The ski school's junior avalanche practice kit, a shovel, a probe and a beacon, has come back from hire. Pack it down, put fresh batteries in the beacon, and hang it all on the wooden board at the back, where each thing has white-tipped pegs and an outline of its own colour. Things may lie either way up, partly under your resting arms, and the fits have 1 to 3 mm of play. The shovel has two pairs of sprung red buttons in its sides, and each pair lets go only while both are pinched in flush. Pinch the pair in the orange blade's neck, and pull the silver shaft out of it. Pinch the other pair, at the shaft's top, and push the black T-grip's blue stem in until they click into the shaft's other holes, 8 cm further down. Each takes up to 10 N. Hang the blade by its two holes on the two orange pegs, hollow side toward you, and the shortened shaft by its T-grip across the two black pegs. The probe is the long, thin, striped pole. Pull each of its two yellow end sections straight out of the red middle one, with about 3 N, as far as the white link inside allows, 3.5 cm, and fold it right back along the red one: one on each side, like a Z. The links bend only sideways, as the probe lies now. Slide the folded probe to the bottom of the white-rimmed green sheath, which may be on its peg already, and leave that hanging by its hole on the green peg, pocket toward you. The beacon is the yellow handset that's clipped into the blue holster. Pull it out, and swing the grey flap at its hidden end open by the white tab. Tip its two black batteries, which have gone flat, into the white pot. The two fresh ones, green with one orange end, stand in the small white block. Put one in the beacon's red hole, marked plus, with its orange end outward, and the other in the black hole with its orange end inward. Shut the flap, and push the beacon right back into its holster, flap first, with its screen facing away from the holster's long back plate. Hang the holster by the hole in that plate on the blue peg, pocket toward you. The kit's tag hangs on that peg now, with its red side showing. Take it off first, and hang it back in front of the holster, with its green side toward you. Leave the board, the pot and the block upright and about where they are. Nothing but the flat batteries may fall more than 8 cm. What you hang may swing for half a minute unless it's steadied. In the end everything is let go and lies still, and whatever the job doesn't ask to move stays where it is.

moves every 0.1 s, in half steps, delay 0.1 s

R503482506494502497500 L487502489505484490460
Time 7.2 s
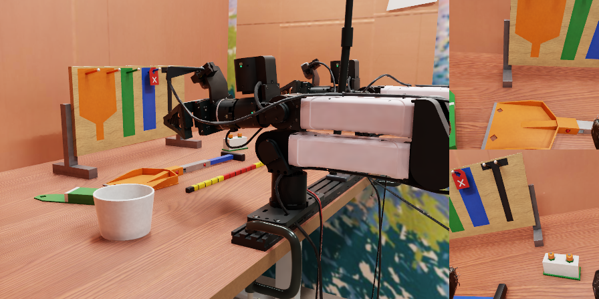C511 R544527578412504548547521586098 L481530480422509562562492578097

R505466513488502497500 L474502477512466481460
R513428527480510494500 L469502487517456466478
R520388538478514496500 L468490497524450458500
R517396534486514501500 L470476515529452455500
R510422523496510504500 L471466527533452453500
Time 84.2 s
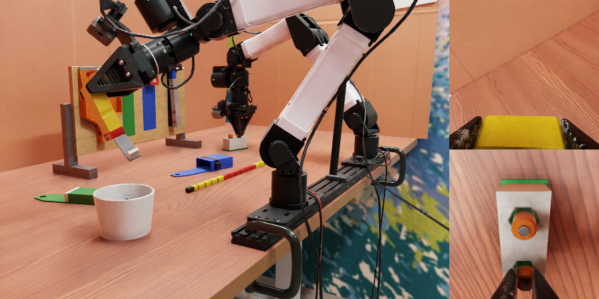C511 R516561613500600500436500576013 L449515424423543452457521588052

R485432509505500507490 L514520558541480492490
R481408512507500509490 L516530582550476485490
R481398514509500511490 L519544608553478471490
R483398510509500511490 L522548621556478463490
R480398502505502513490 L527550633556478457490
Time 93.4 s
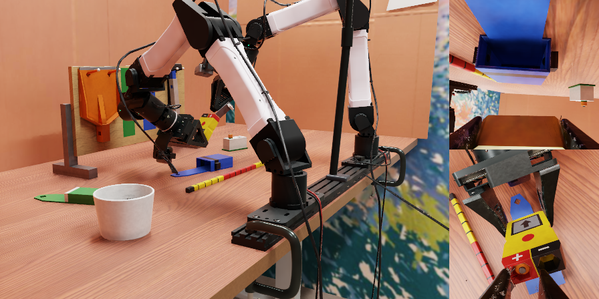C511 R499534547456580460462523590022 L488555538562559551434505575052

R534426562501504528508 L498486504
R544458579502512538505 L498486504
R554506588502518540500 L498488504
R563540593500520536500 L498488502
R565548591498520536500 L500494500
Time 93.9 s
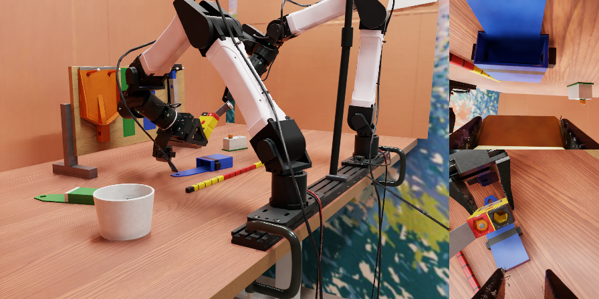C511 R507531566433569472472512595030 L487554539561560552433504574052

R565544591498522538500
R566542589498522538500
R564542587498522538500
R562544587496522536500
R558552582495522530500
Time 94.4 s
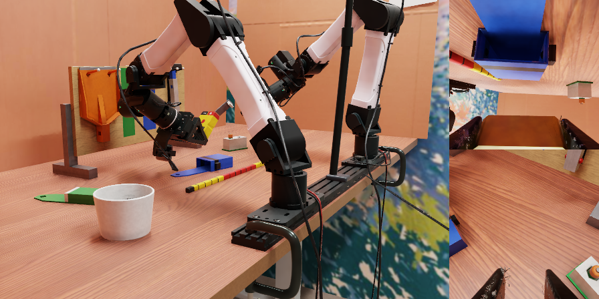C511 R520542590412547495494500600030 L487553538561560552433504574052

R559562578489524525500
R530558559490520519500
R506554545489516511500
R482540518489504505500
R473528505494498501500
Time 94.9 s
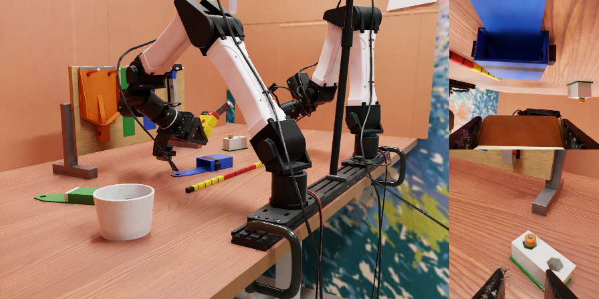C511 R525553604406534508508499600030 L487553538561559552433504574052

R480510504
R485498507
R491490513
R491490513
R491490513
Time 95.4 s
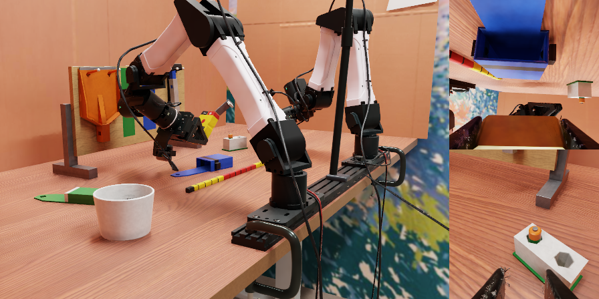C511 R523555603407535506507501600030 L487553539561559552433504574052

R491490511
R493492507
R498496502
hold
hold
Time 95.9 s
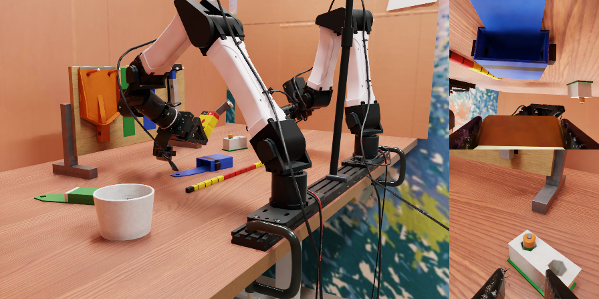C511 R522554605406534507507500600030 L487553539561559552433504574052

hold
R489506505498504500500
R479510512498506500500
R458520516496506498500
R446524519496506498500
R446520513498504498500
R457518510498502500500
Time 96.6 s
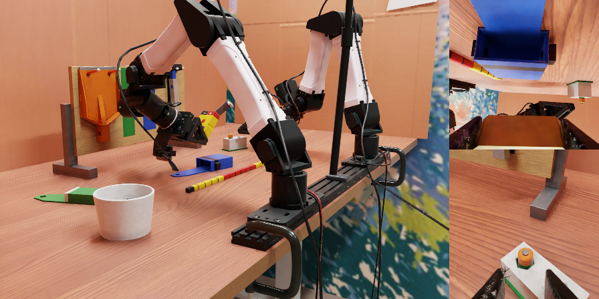C511 R513557606406534507508500600030 L487553539561559552433504574052

R469512507
R480510504500500500500
R488506501
R494502501
hold
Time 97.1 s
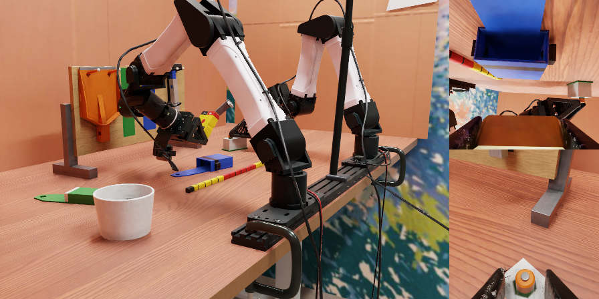C511 R508559607406534506507500600030 L487553539561559552433504574052

hold
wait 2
R500502500500500500470
R500502500500500500470
R500502500500500500488
R500502500500500500488
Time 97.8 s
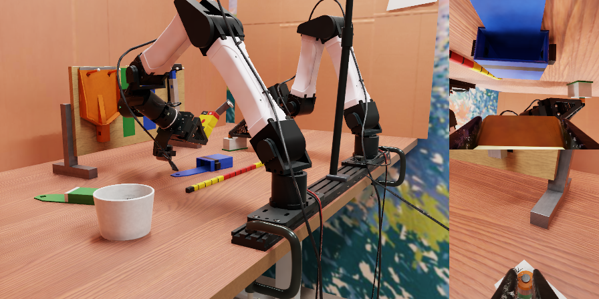C511 R508559607406534507507500600013 L487553539561559552433504574052

R500500500500500500488
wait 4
R500486502 L488492495506496503490
R498472504 L475486487512494503490
R498448504502500502490 L473482485512492503490
R498424504506500505490 L468480483512490505490
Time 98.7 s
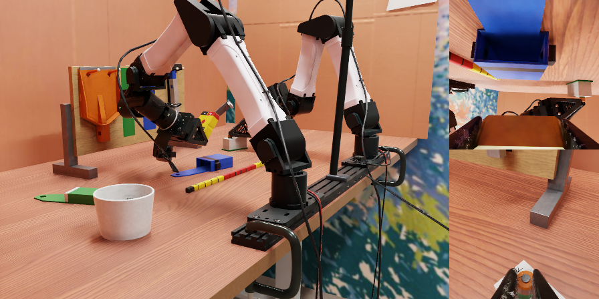C511 R508559607407536506508502600013 L486553538560558555432501573052

R496404504507500507490 L477484488508494503490
R495394506509500507490 L489488493
R497398506511500507490 L494492497
R497400506516500506490 L494494497
R500424504521498494490 L494494497
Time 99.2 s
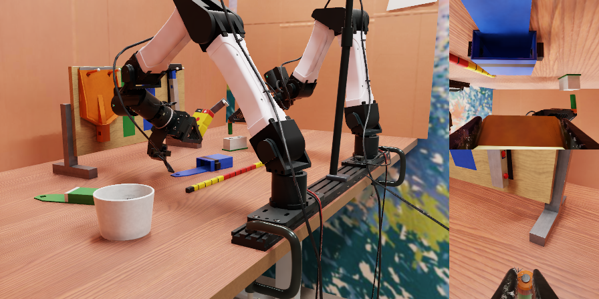C511 R508545607407536507508502600013 L484552537558557558430498572052

R500440502528494485490 L494494497
R498468496535490469490 L494496499
R499488490538486458490 L496496500
R499500486539484450490 L498496500
R501502488539484448490 L498496502
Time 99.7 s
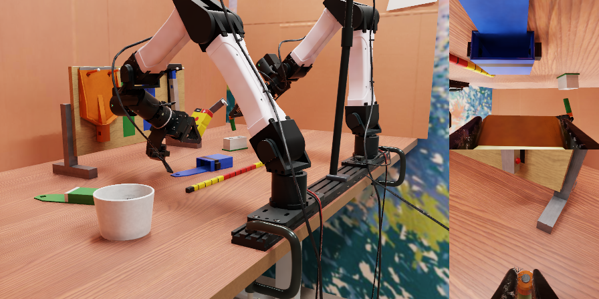C511 R509545603421561502500496600013 L483552536558557559430497571052

R501502488537484447490 L500496502
R501508488534484445490
R501520488530484443490
R503530486528484440490
R503532486526484440490
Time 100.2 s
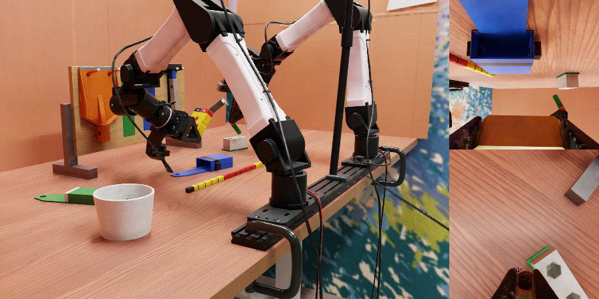C511 R509550595453588503482487598013 L483551536558557559430497571052

R501528486526484440490
R499526486526484442490
R500526484526484442490
R502526482524484442490
R502526480524484442490
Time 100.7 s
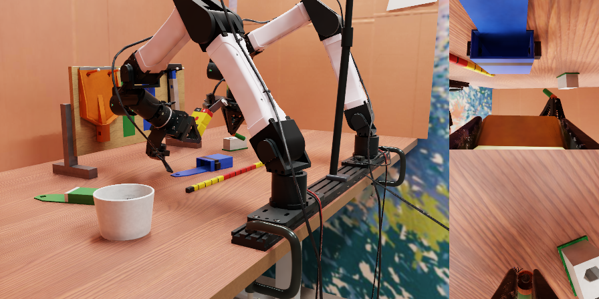C511 R509557586494599508462490592013 L483551536558557559430497571052

R502528478520484444490
R498532476517484445490
R496542481514488461490
R495552485509490473490
R502544496506496484490
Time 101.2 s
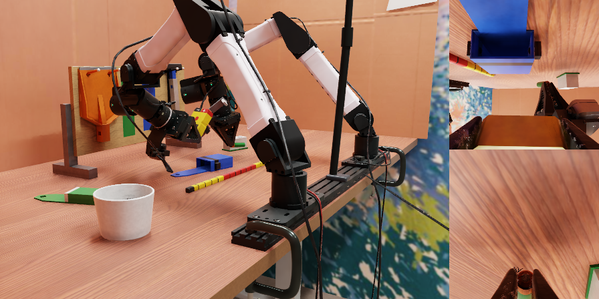C511 R508566579527595516450499586013 L483551536558557559430497571052

R504534502503498492490
R504516504
R506510505
R510508503
R510508501
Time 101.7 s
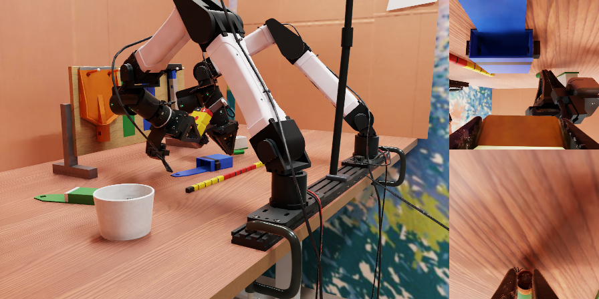C511 R508569579529594517449500586013 L483551536557557559430497571052

R512506501
R512508501
R510508501
R510508501
R508506501
R506504501
R504502500
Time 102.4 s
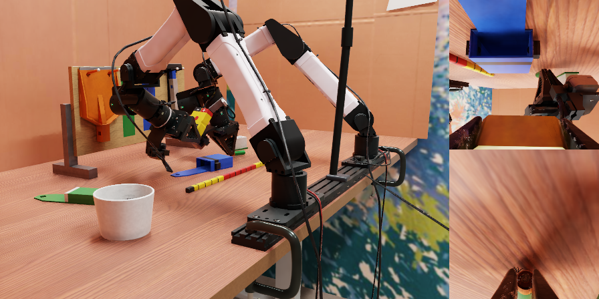C511 R509570579530594518449500586013 L483551536557557559430497571052

hold
hold
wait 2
R500500500500500500522
R500500500500500500522
R500500500500500500516
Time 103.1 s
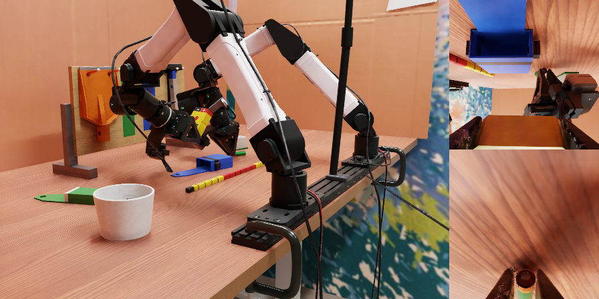C511 R509570579530594518449500586033 L483551536557557559430497571052

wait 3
R500496500
R500494500
R498472496494498503500
R501452494487498505500
R503444492476494522500
R495438491466492543500
R504436498458494560500
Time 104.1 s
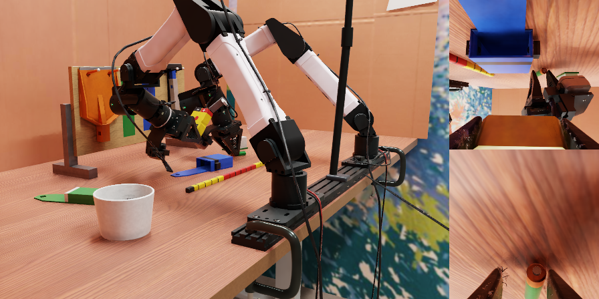C511 R510568578525596511447504585033 L483551536557557559430497571052

R514442499453492568500
R520454498451490569500
R525458492451488569500
R523456492453486572500
R519452492454486574500
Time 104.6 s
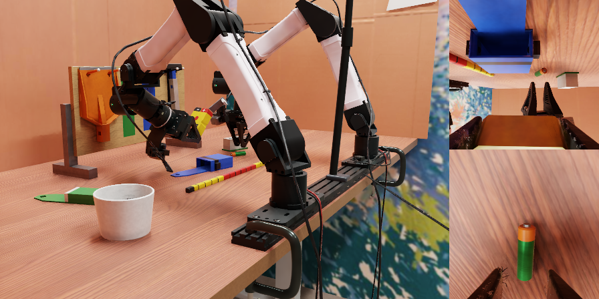C511 R517564584483598487447502585033 L483551536557557559430497571052

R517446496456484578500
R518444498460484580500
R518442504464484583500
R517438508467486585500
R521442512468492579500
